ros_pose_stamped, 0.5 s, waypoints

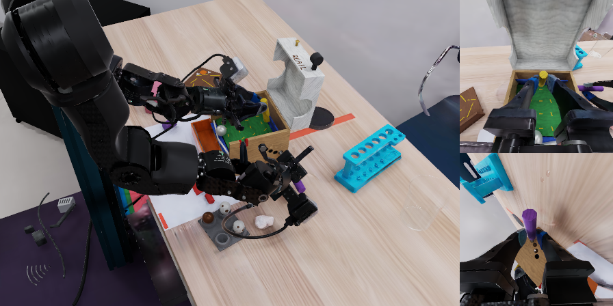R 364 -129 44, 65 43 -63, -72 8 -69, 16. L 363 5 125, 94 -12 -33, -12 -99 1, 14. Camera -18 -644 771, 29 62 -73, 91 -43 0
right_pose: {position: {x: 0.3644, y: -0.1286, z: 0.0444}, orientation: {x: -0.671, y: 0.604, z: -0.110, w: 0.416}}
right_gripper: {position: 0.0161}
left_pose: {position: {x: 0.3628, y: 0.0049, z: 0.1255}, orientation: {x: 0.814, y: -0.047, z: 0.578, w: 0.038}}
left_gripper: {position: 0.0139}

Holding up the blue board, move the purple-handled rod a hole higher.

right_pose: {position: {x: 0.3507, y: -0.2470, z: 0.0434}, orientation: {x: -0.670, y: 0.605, z: -0.112, w: 0.416}}
right_gripper: {position: 0.0000}
left_pose: {position: {x: 0.3625, y: 0.0048, z: 0.1280}, orientation: {x: 0.811, y: -0.047, z: 0.582, w: 0.037}}
left_gripper: {position: 0.0000}
